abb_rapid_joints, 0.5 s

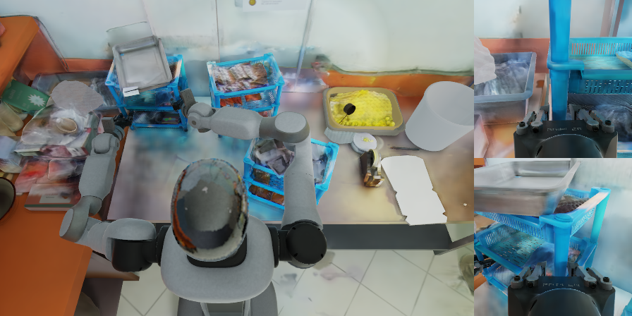R joints -155 -89 104 70 112 -10 34, 706 229 236, 75 47 -46, 53 -85 0, 35. L joints 46 -40 -15 -70 -50 21 3, 733 492 98, 92 0 -39, 0 -100 0, 35. Camera -182 -44 1193, 51 0 -86, 0 -100 0
T_ROB_R: MoveAbsJ [-154.5,-89.2,104.4,69.9,112.5,-10.3,33.5], vmax, fine, tool0;
T_ROB_R: g_MoveTo 34.5;
T_ROB_L: MoveAbsJ [45.7,-40.2,-14.5,-70.2,-50.0,21.3,3.0], vmax, fine, tool0;
T_ROB_L: g_MoveTo 35.0;

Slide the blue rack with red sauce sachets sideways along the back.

T_ROB_R: MoveAbsJ [-154.5,-89.1,104.2,69.9,112.6,-10.5,34.0], vmax, fine, tool0;
T_ROB_R: g_MoveTo 39.8;
T_ROB_L: MoveAbsJ [45.9,-40.1,-14.5,-70.0,-50.1,21.5,3.1], vmax, fine, tool0;
T_ROB_L: g_MoveTo 40.3;
